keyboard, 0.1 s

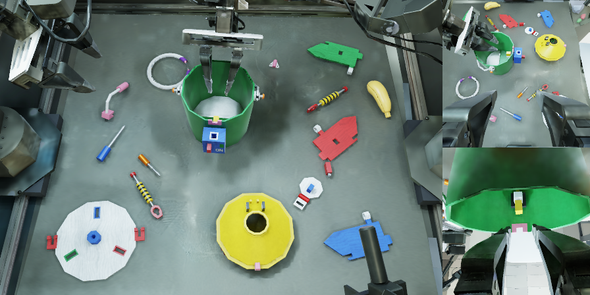R -11 689 464, -8 73 -68, 99 2 -10, 25. L -204 530 393, 63 77 -2, -2 0 -100, 57. Camera 836, -1 90 44, 100 1 0

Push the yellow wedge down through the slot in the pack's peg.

R> f1
